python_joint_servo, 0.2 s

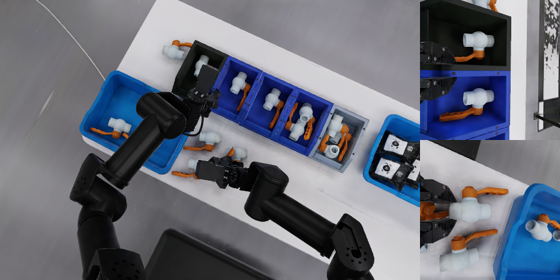R joints -67 -2 102 -77 -32 38 24, 372 199 26, 3 47 -88, 95 26 17, 28. L joints -32 35 -24 -82 65 57 29, 587 308 67, 58 1 -82, 2 -100 0, 23. Camera 210 125 1410, 17 8 -98, 45 -89 0
right.servo_j([-1.169, -0.031, 1.780, -1.336, -0.550, 0.668, 0.418])
right.gripper.move(0.028)
left.servo_j([-0.552, 0.617, -0.424, -1.424, 1.129, 0.995, 0.506])
left.gripper.move(0.023)

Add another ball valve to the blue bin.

right.servo_j([-1.166, -0.031, 1.778, -1.340, -0.553, 0.677, 0.409])
right.gripper.move(0.000)
left.servo_j([-0.550, 0.618, -0.425, -1.423, 1.131, 0.998, 0.506])
left.gripper.move(0.000)
